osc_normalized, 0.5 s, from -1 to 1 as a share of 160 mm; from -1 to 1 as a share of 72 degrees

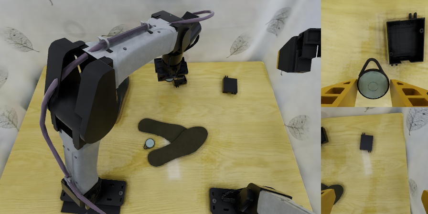R 282 -274 305, 47 -1 -88, -1 -100 0, 94. L 393 11 76, 19 5 -98, 19 -98 -2, 33. Camera 54 1 562, 41 6 -91, 7 -100 -4

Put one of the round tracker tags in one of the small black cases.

[0.000, 0.000, 0.000, 0.000, 0.000, 0.000, -1.00, 0.069, -0.181, -0.059, 0.001, -0.004, 0.026, 0.40]
